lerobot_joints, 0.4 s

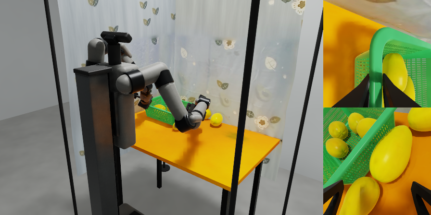R joints -7 32 -12 -108 44 50 -24, 523 -91 104, 46 72 -52, 55 -69 -46, 88. L joints -83 23 -117 -87 -114 -56 -35, 460 250 104, 63 48 -62, 71 -3 70, 16. Camera -812 -937 720, 72 60 -34, 64 -77 0
{"right_j1.pos": -7.4, "right_j2.pos": 32.1, "right_j3.pos": -11.8, "right_j4.pos": -107.9, "right_j5.pos": 44.1, "right_j6.pos": 50.1, "right_j7.pos": -24.2, "right_grip.pos": 98, "left_j1.pos": -83.3, "left_j2.pos": 23.3, "left_j3.pos": -117.0, "left_j4.pos": -87.0, "left_j5.pos": -114.2, "left_j6.pos": -56.4, "left_j7.pos": -35.1, "left_grip.pos": 17}

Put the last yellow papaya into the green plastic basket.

{"right_j1.pos": -3.9, "right_j2.pos": 29.2, "right_j3.pos": -9.7, "right_j4.pos": -107.4, "right_j5.pos": 44.2, "right_j6.pos": 48.7, "right_j7.pos": -21.5, "right_grip.pos": 99, "left_j1.pos": -83.3, "left_j2.pos": 23.3, "left_j3.pos": -117.0, "left_j4.pos": -87.0, "left_j5.pos": -114.2, "left_j6.pos": -56.4, "left_j7.pos": -35.1, "left_grip.pos": 10}
